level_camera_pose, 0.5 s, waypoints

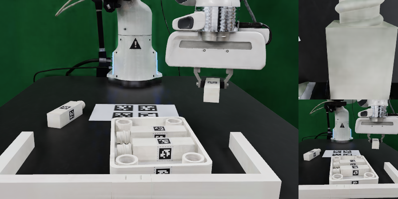R 138 144 636, 1 100 -2, 98 -2 -22, 30. Camera 239, 1 28 96, 100 -2 0
R534536409501600498598498478030

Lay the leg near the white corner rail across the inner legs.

R520536385500600500600500502015
